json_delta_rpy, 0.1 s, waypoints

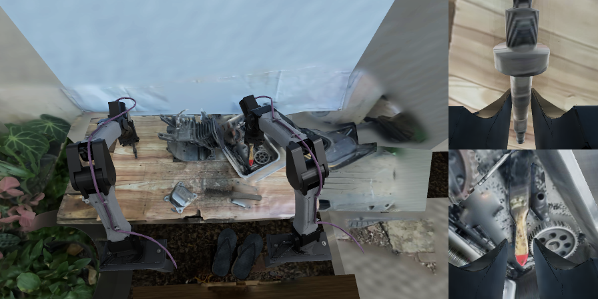R 406 -162 62, 32 -6 -95, -13 -99 1, 28. L 459 370 22, 44 14 -89, 30 -95 0, 20. Camera -122 -17 925, 50 -2 -86, -4 -100 0

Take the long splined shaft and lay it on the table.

{"right": {"position": {"x": 1.6, "y": 0.4, "z": -22.4}, "rotation": {"roll": 0.7, "pitch": 0.0, "yaw": 0.3}}, "left": {"position": {"x": -0.9, "y": -0.4, "z": -0.2}, "rotation": {"roll": 0.0, "pitch": 0.3, "yaw": -0.2}, "grip": 0.42}}
